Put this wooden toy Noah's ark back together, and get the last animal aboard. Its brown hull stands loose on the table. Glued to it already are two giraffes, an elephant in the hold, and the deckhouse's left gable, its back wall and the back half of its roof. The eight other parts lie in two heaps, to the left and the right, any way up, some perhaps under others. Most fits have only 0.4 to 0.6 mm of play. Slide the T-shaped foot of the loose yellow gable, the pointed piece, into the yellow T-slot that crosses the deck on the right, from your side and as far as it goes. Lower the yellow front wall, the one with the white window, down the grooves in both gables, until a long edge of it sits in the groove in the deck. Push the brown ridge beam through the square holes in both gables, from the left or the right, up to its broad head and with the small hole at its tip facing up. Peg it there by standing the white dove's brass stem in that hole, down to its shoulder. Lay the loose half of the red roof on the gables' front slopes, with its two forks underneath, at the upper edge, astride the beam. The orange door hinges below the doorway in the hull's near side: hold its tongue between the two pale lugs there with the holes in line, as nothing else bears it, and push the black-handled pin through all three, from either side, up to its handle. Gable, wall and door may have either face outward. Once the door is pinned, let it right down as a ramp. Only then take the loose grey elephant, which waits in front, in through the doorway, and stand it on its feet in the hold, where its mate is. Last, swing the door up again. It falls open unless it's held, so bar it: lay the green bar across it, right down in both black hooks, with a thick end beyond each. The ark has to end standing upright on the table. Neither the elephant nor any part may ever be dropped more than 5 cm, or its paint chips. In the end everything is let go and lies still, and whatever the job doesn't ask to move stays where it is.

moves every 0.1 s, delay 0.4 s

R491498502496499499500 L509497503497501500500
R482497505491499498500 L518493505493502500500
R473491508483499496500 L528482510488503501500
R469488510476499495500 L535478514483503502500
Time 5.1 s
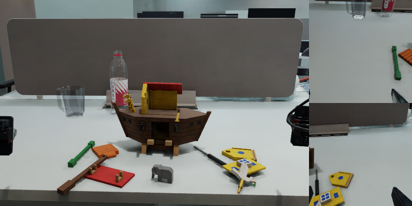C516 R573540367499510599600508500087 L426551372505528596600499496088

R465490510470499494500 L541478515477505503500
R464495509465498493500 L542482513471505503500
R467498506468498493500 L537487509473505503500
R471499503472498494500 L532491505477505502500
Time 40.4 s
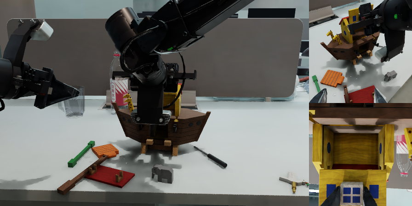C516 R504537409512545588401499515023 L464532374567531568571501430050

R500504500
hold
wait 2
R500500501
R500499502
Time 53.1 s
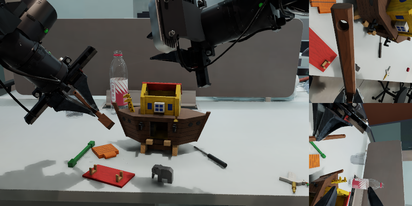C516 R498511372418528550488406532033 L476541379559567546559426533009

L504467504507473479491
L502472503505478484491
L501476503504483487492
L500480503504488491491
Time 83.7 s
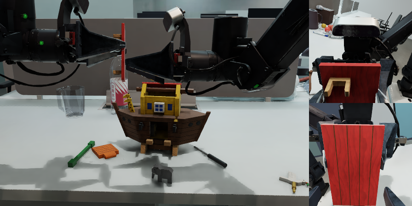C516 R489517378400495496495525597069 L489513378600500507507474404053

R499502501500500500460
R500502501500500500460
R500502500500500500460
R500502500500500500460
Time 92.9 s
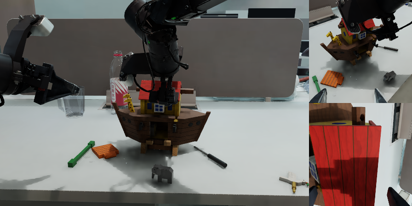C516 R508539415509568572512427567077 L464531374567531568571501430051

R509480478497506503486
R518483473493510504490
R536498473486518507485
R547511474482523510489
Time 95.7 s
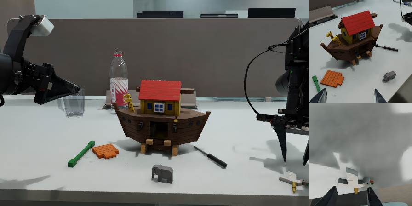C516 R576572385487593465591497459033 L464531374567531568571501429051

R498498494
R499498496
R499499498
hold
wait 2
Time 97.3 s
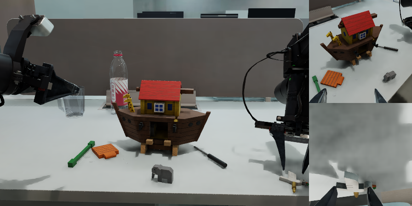C516 R575575383486591462591497458032 L464531374567531568571501429051

R500503501500500500468
R500502501500500500483
R500502501500500500487
R500502502501500500487
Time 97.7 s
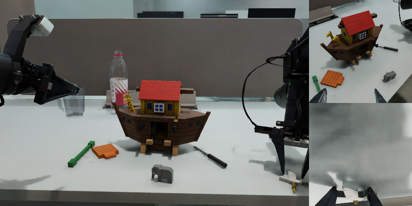C516 R575578382486591462591497458025 L464531374567531568571501429051

R500502502501500500487
R500502501
R500502501
R500502502
R500501502
R500501502
R500501501
R500501501
R500495500
R500489500
R498478501
R497468501502499499490
R489457501507498499490
R482452503511497498490
R473446508517495497490
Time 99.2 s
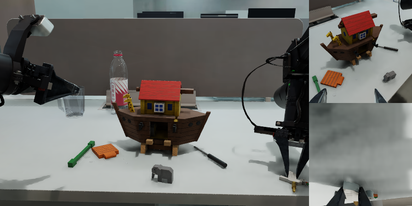C516 R574578383485592463591498458014 L464531374567531568571501429051

R468444511521494496490
R463447514525494495490
R461452517527494495490
R457459521530494495490
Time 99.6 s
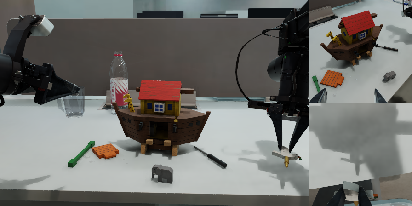C516 R569563386488596475592501462014 L464531374567531568571501429051

R455462524532494495490
R453465526533494495490
R453467527533494495490
R452467528534495495490
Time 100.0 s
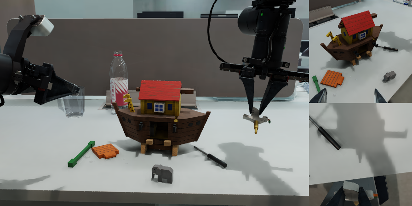C516 R552543392495600506596507473015 L464531374567531568571501429051

R452465529535495495490
R451463530534495496490
R451461530533495496490
R450466529530496496490
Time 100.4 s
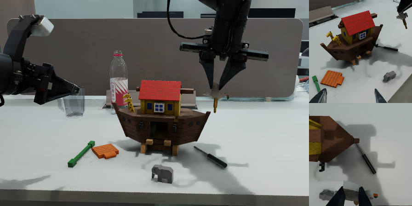C516 R532532401499590544599508488015 L464531374567531568571501429051

R449467529528496496490
R456474526523497497490
R463481522519498498490
R474491517514500499490
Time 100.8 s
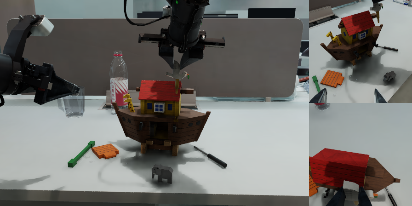C516 R512521410498566575600504500015 L464531374567531567571501429051

R481497513510500500490
R492498508507501501490
R499498505505502501490
R502495503503502501490
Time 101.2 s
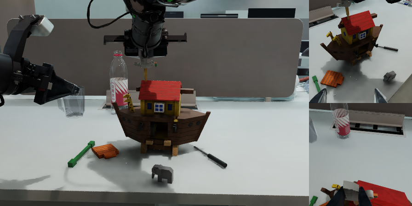C516 R494518418495546589600498506015 L464531374567531567571501429051

R502493502502502501490
R502492501
R502492501
R502492501
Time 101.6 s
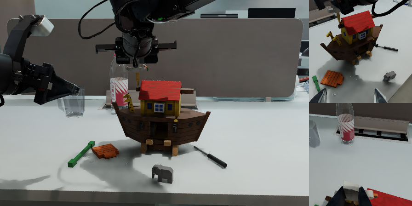C516 R490520421495541591600497507015 L464531374567531567571501429051

R502492502
R501493501
R501495501
R501496501
R500497500
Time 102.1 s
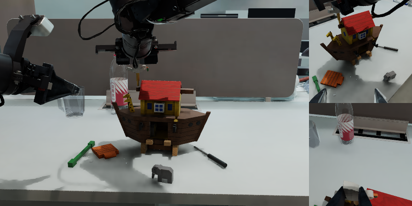C516 R490520421495541591600497506015 L464531374567531567571501429051

R500497500
hold
hold
hold
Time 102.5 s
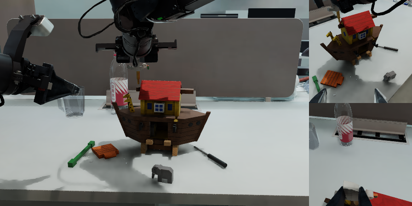C516 R491519421496540591600497506015 L464531374567531567571501429051

hold
R501502500
R503504500
R503506500
R502507500
R501505500
R501504500
R501503500
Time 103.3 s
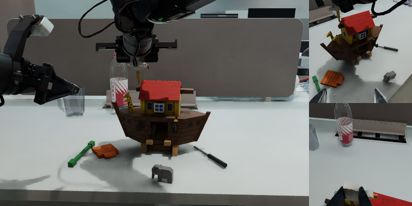C516 R491519421496540592600498505015 L464531374567531567571501429051

R501503500
R501503500
R501502500
R501502500
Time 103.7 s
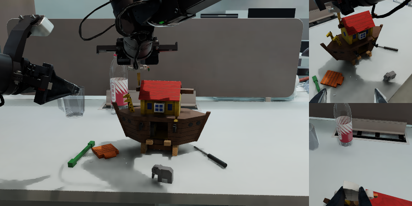C516 R491520421496540592600498505015 L464531374567531567571501429051

hold
hold
hold
hold
R500503500
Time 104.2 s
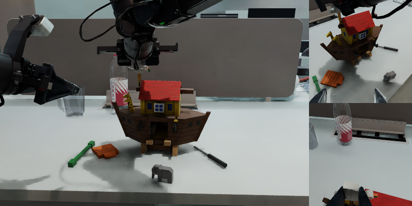C516 R491521421496540592600498505015 L464531374567531567571501429051

R499505500
R499504500
R499502500
hold
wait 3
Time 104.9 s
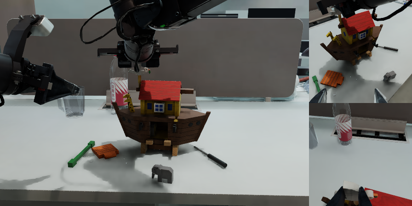C516 R492522421496540592600498505015 L464531374567531567571501429051

R500504500
R500507500
R500506500
R499506500
R499507500
R499505500
R500504500
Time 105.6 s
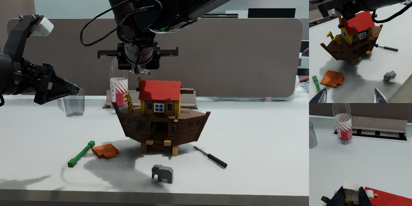C516 R491523421496540592600498505015 L464531374567531567571501429051

R500504500
R499503500
R499503500
R499502500
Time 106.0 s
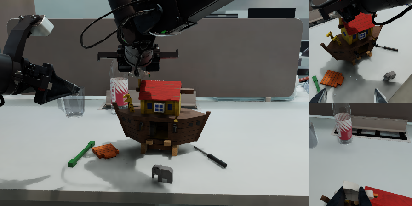C516 R491524421496539592600499505015 L464531374567531567571501429051

R500502500
hold
hold
R500501500500500499520 L499507498495498497506
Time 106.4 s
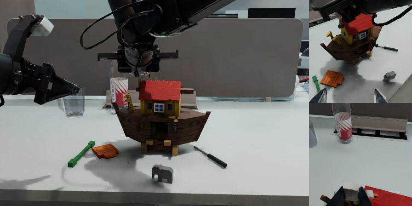C516 R491524421496539592600498505015 L464531374567531567571501429051

R500501500500499499520 L498514497489496494506
R500500499500500500515 L498523501479491489511
R500499498 L499528506472488485508
R501497495 L500528512467483481512
R502496492 L501525516464480479508
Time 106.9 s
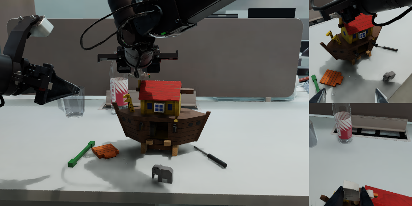C516 R491525421496540592600498506024 L464532374567532567572497430054

R504492486 L501519519465476479512
R506489482 L501518519465475480508
R514490476501498501507 L501518518464473481511
R522493472502496501507 L501518517464472482508
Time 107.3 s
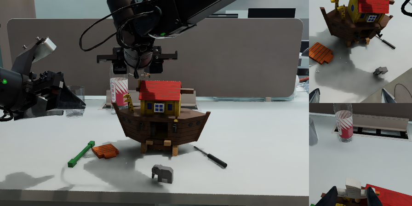C516 R491525420495540591600498506032 L464542376563546563578461451068

R532494468503491502508 L500518516465470484505
R538496464504487502505 L500519515465469485500
R542497464504483503506 L500519515466467486500
R542498464505481503500 L500519515466466487500
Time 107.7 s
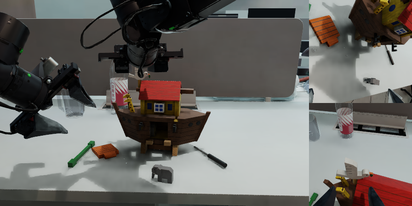C516 R494523411494541591600497508037 L466548383556560557573431501082

R542499464505480502506 L500518516467464489500
R541501463505480502500 L500518515468463491500
R540502464505481502500 L500518516469462493500
R539503464504481501500 L500518517469461494500
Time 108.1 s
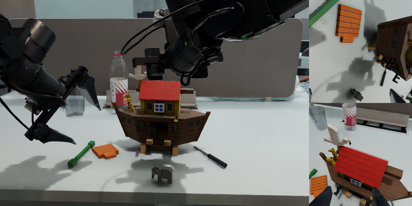C516 R510524396477538590597499525045 L468554391547574548548433556084

R533504467503484500500 L500516518471461496500
R526506470501487499500 L500515518472461498500
R520507476500490499500 L501514516476466500500
R516507481500492499500 L500514514480470501500
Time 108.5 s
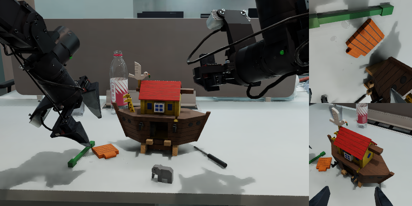C516 R528524382456531584589500546049 L469560400536586535508459591084

R511506486499494499500 L499516509485478501500
R506504490499496500500 L499517505489483502500
R502503494 L498515500493491502500
R499502497 L498512497496496502500
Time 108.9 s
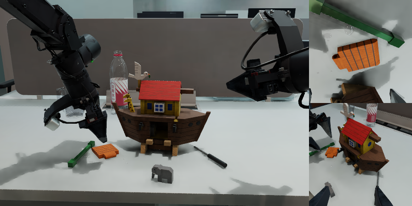C516 R538524372446529579582499557049 L471564410527593523469486594084

R499502498 L498507496498498501500
R499502499 L498504497
R499502500 L497502497
R500502500 L497502496
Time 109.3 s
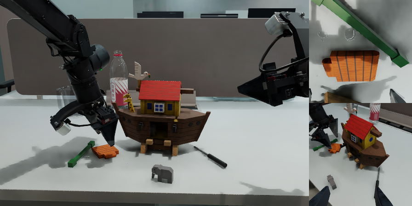C516 R542525369443529577580499560049 L471571414522596516449498586084

L497502496
L497502496
L498501497
L498501497
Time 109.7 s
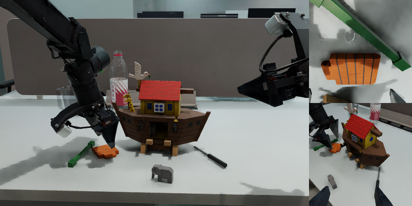C516 R542526368443529577580499560049 L472572414522596516448498586084

L499500498
hold
hold
hold
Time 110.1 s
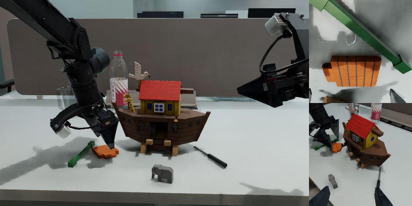C516 R542526368442529576580500561049 L471572413521597515448498585084

hold
L501505501
L502510501
L502510502
L502511502
L502510502
L502511501
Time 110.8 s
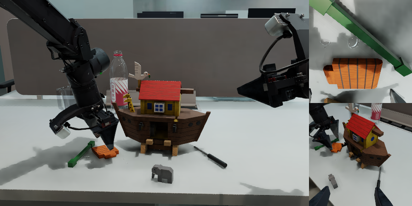C516 R542526368442529576579500561049 L471572413521597514448498585084

L502510501
L501509502
L501509502
L501507501499500500460
